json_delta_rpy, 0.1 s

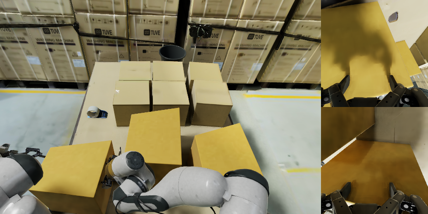R 335 205 275, 27 46 -84, -96 14 -23, 89. L 376 508 278, 3 -86 -52, 96 -13 25, 89. Camera -127 3 1235, 69 -7 -72, -5 -100 5

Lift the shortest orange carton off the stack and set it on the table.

{"right": {"position": {"x": -0.1, "y": -0.5, "z": -1.1}, "grip": 0.99}, "left": {"position": {"x": 1.4, "y": 4.7, "z": -2.0}, "rotation": {"roll": 0.4, "pitch": 0.1, "yaw": 0.3}}}
